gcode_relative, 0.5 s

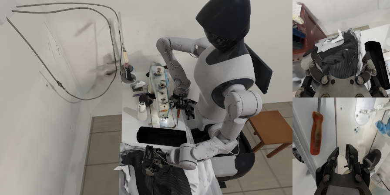R 210 -134 25, 33 27 -91, 94 3 35, 21. L 455 351 225, 78 -21 -59, -27 -96 -1, 121. Camera 476 669 1108, -5 -65 -75, -100 9 -1

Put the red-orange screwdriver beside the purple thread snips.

T1 G91 G1 X-54.2 Y7.1 Z26.4 A-27.2 B16.8 C-13.7 S40.4
